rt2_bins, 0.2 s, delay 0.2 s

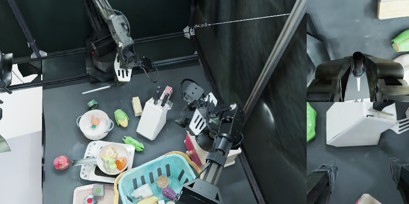R 214 41 184, -53 50 -68, 71 71 -3, 47. L 25 299 82, -20 -6 -98, -10 -99 8, 11. Camera 13 -418 1034, 12 53 -84, 98 -22 0

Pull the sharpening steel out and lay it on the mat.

0 128 127 128 128 128 129 56 127 128 119 131 135 126 255
